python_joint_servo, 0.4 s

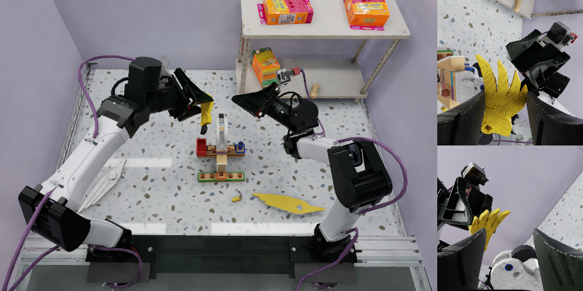R joints 19 99 48 74 -41 74, 368 -41 284, 46 84 28, 57 -3 -82, 58. L joints -26 80 81 -32 20 -60, 323 54 318, 57 -66 -48, 7 -55 83, 51. Camera -170 15 961, 49 0 -87, 0 -100 1
right.servo_j([0.332, 1.731, 0.831, 1.290, -0.719, 1.295])
right.gripper.move(0.058)
left.servo_j([-0.453, 1.396, 1.419, -0.565, 0.347, -1.055])
left.gripper.move(0.051)

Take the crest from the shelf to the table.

right.gripper.move(0.059)
left.servo_j([-0.529, 1.327, 1.307, -0.750, 0.118, -0.984])
left.gripper.move(0.011)
